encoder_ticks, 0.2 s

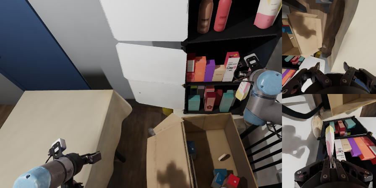R joints 61 -78 91 -151 -83 -6, 723 -455 548, 71 -25 -66, 33 95 0, 13. L joints 73 -126 111 -103 -81 -16, 377 316 590, 51 1 -86, -3 100 -1, 88. Camera 160 -42 1254, 59 15 -79, -1 -98 -20
2743,1160,3088,328,1107,1982,13,2874,611,3313,871,1128,1861,88

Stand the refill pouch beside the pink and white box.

2686,1188,3043,370,1229,1865,0,2874,611,3313,871,1128,1861,88
